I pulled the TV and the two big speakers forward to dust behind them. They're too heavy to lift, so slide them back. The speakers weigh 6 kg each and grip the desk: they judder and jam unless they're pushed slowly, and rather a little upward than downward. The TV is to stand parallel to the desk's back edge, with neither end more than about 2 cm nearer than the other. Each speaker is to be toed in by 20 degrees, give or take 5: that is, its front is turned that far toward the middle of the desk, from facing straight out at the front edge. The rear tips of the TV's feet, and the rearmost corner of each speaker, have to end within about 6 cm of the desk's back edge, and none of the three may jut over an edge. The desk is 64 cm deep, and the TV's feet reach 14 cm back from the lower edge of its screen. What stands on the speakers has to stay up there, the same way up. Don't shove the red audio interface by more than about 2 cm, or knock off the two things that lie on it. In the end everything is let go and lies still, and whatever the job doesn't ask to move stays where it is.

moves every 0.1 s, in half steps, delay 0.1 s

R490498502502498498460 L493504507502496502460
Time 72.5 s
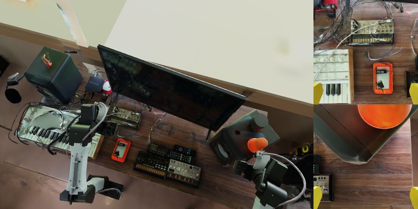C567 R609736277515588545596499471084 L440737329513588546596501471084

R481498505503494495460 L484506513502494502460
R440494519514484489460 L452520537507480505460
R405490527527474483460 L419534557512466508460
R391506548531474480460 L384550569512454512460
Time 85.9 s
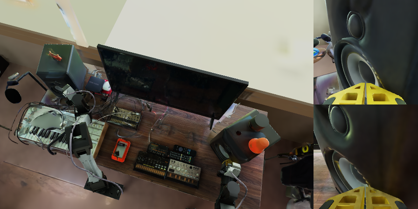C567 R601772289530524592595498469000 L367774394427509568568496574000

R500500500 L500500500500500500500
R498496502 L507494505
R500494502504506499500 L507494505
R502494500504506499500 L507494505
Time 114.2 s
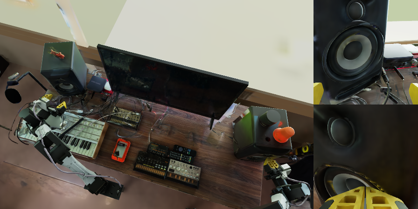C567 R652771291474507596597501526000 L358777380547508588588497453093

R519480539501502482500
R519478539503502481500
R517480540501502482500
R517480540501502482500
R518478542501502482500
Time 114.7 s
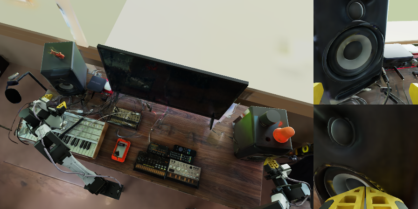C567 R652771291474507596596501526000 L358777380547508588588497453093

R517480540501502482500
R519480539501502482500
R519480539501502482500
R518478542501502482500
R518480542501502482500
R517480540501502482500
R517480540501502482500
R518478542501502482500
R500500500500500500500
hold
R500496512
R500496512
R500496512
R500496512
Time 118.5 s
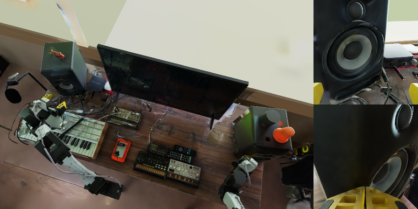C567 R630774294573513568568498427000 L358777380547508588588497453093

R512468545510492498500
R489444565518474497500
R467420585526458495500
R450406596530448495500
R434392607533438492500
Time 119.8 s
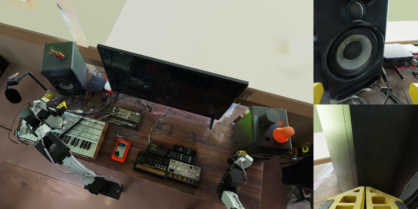C567 R623770300564510576577502436000 L358777380547508588588497453093

R522506488498510500500
R522508488498510500500
R522508488498510500500
R517506472498510500500
R511504459498508500500
R516508440498514498500
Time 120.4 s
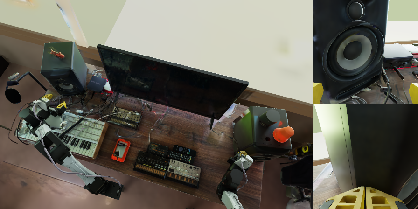C567 R623771298565511576576502435000 L358777380547508588588497453093

R524508433500522498500
R551516436497538496500
R577512442497550496500
R598514448493560497500
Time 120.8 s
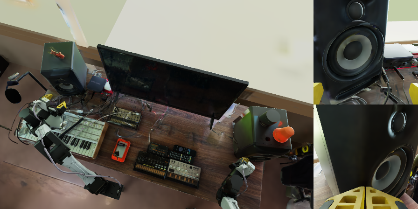C567 R630773288577510563564501423000 L358777380547508588588497453093

R609516452491566497500
R606496469499562494500
R595488477501558492500
R571490485501544494500
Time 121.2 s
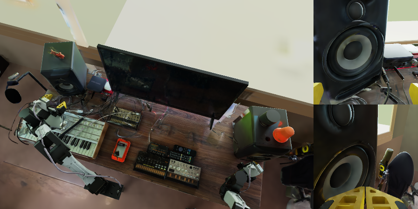C567 R643775284591510541542498409000 L358777380547508588588497453093

R553492490501532496500
R530492507502512498500
R514492522502494498500
R502494534502482500500
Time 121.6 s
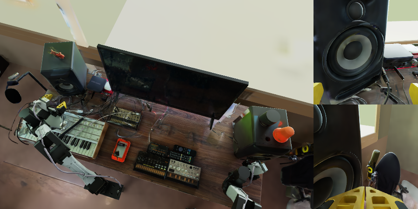C567 R647775284594509533533498406000 L358777380547508588588497453093

R496496543502476500500
R492496546502472500500
R492496546502472500500
R496496535500480500500
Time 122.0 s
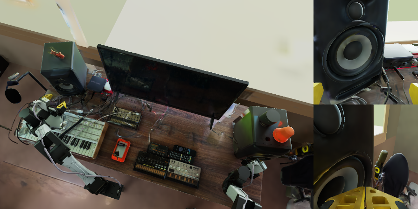C567 R645775289590510543543499410000 L358777380547508588588497453093

R500496524500488500500
R505496517500494498500
R506494513
R506496513
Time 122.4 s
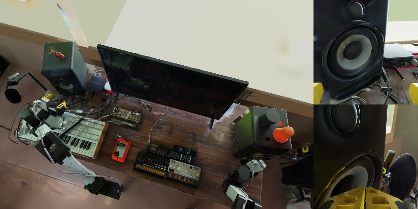C567 R645775290588510547547499412000 L358777380547508588588497453093

R508494513
R508496511
R508496511
R508496511
R508496511
R508496511
R506496511
R508496511
R508496511
R504486522504494497500
R500476533508492497500
R492462548515488495500
R487446563521484492500
R471424587529470491500
R451400610537452489500
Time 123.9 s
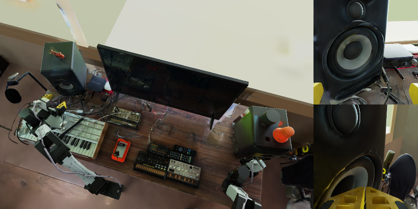C567 R645775290589509545545500411000 L358777380547508588588497453093

R447398615537450489500
R444394620537450489500
R439394625537452489500
R434392630539452491500
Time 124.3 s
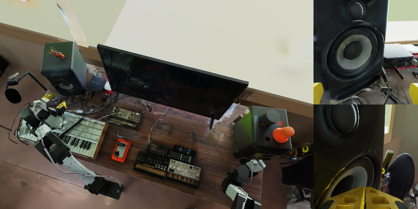C567 R644775290590509543543500410000 L358777380547508588588497453093

R429390635539452491500
R424388642539448491500
R421390646541446491500
R419390651541444491500
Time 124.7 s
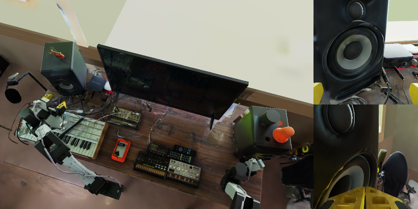C567 R644775289593510534534501406000 L358777380547508588588497453093

R416392655539442491500
R415392660539440493500
R414394664539438493500
R410396668542436495500
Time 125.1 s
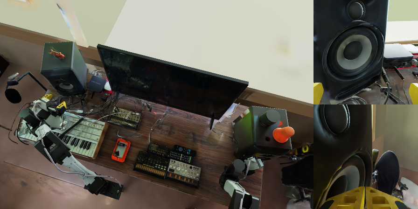C567 R644775289597509524524500403000 L358777380547508588588497453093

R409398673542434495500
R407400675542432495500
R407400681540430497500
R405402684540428497500
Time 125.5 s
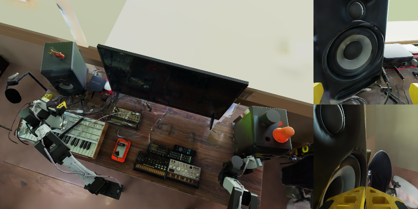C567 R643775288599509513513500401000 L358777380547508588588497453093

R404404688542426498500
R404406692542424498500
R403408696543424500500
R404410700543422500500
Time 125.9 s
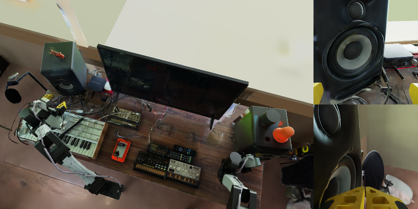C567 R642775287600508504505499400000 L358777380547508588588497453093

R404414702543422502500
R414416700543424504500
R500500500500500500500
R500500500500500500500
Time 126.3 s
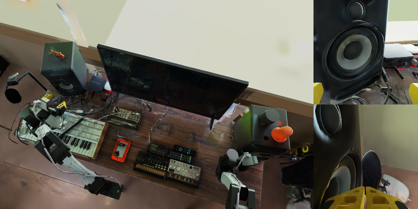C567 R640774288600507501501499400000 L358777380547508588588497453093

R499494504500490502500
R497496505500490502500
R499496504500492502500
R499496504500492502500
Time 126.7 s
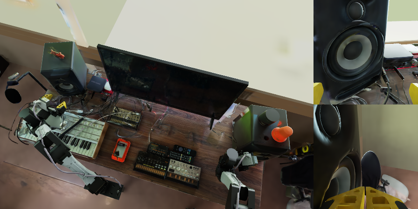C567 R640774289600507501501499400000 L358777380547508588588497453093

R499496504500492502500
R498494525507474503500
R498492543511458504500
R490478569513436504500
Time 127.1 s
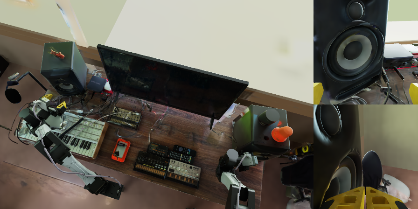C567 R640774289599508506506501400000 L358777380547508588588497453093

R482466593514418501500
R465446612518402497500
R450428631523390492500
R435414636524388486500
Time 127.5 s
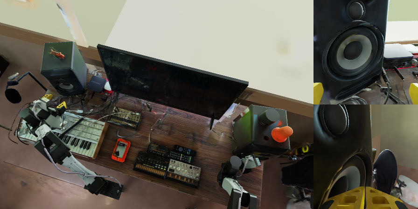C567 R641775290596510528528503404000 L358777380547508588588497453093

R418400643527386483500
R412398644527400483500
R406396647530410485500
R401394650532418486500
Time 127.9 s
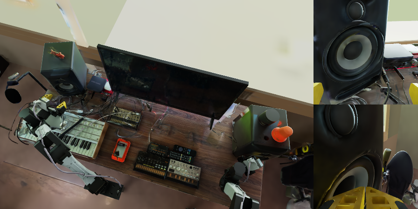C567 R642775291591510540540504408000 L358777380547508588588497453093

R396394655532420488500
R390392660534422488500
R386390667535424490500
R384392669535426490500
R385394673537428491500
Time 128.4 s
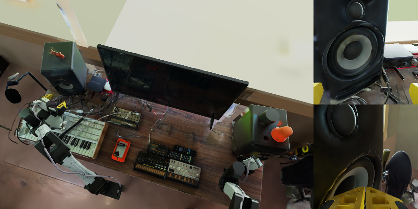C567 R640774292592510537537503407000 L358777380547508588588497453093

R387394675537428493500
R393398674538430495500
R399398671538432495500
R406400669538434497500
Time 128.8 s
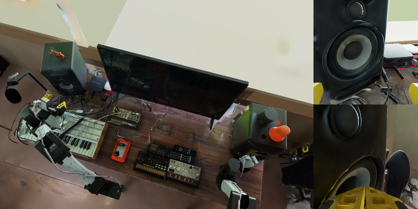C567 R635774295593509534534503406000 L358777380547508588588497453093

R410402666536436498500
R414404666536438498500
R420406665536440500500
R423408662537442502500
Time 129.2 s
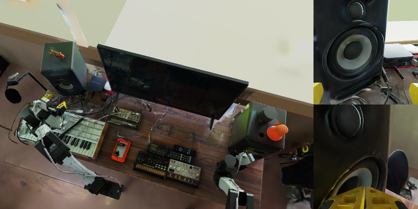C567 R633774297594509532532503405000 L358777380547508588588497453093

R427410661537444502500
R433412658539446503500
R436414656537448503500
R442416653538450505500
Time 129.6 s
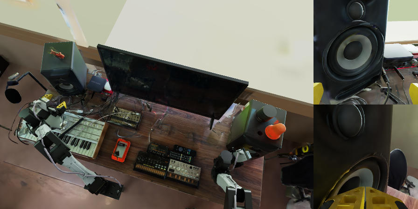C567 R629774301595510530530503405000 L358777380547508588588497453093

R449420645538454507500
R454422640538458507500
R459424635538462509500
R465428632537466512500
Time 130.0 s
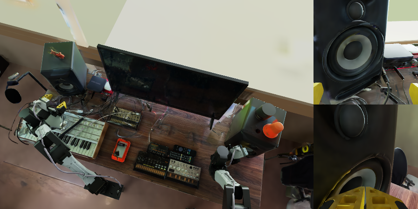C567 R626774304596510526526503404000 L358777380547508588588497453093

R468430630539468513500
R472434627539470513500
R476436624539470513500
R479438622539470511500
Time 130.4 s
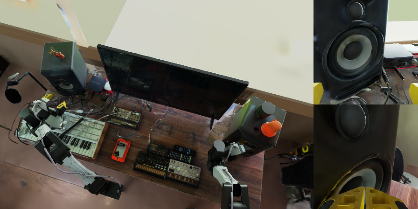C567 R623774307597511522522502403000 L358777380547508588588497453093

R483438619539468511500
R486438616537466512500
R487438620535464512500
R487438622535462512500
